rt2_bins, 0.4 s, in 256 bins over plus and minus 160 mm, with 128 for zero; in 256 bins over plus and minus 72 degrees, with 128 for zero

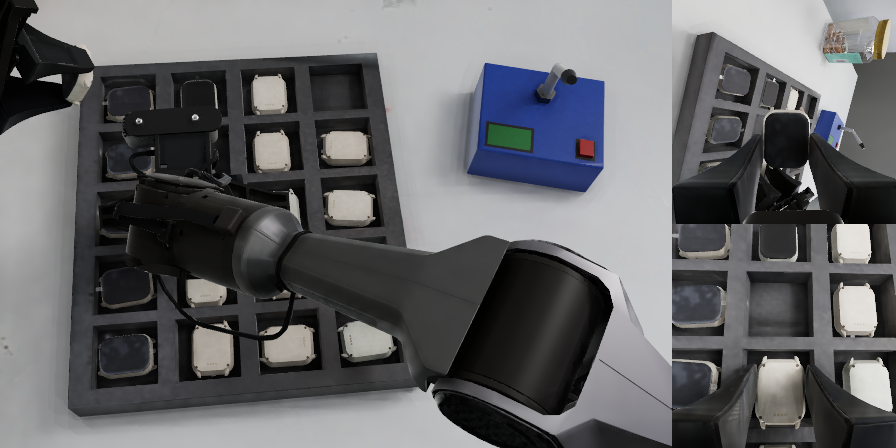R 319 94 50, 50 4 -87, 8 -100 1, 37. L 387 207 158, 41 -66 -62, 28 -56 78, 37. Camera -10 0 724, 41 -5 -91, -1 -100 5

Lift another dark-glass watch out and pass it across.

0 128 128 128 128 128 128 122 128 128 128 128 128 128 187
